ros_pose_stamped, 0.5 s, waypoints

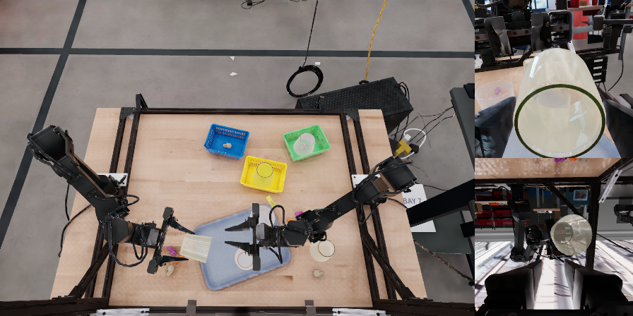R -173 34 208, 1 100 -7, -100 1 1, 28. L -195 153 188, -19 -97 -13, -98 20 -8, 62. Camera -302 16 1030, 41 0 -91, 0 -100 1
right_pose: {position: {x: -0.1732, y: 0.0342, z: 0.2082}, orientation: {x: -0.511, y: 0.524, z: 0.483, w: 0.481}}
right_gripper: {position: 0.0277}
left_pose: {position: {x: -0.1947, y: 0.1529, z: 0.1878}, orientation: {x: 0.456, y: -0.599, z: 0.438, w: 0.491}}
left_gripper: {position: 0.0621}

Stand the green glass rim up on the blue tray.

right_gripper: {position: 0.0282}
left_pose: {position: {x: -0.1945, y: 0.1425, z: 0.1933}, orientation: {x: 0.459, y: -0.559, z: 0.461, w: 0.515}}
left_gripper: {position: 0.0211}
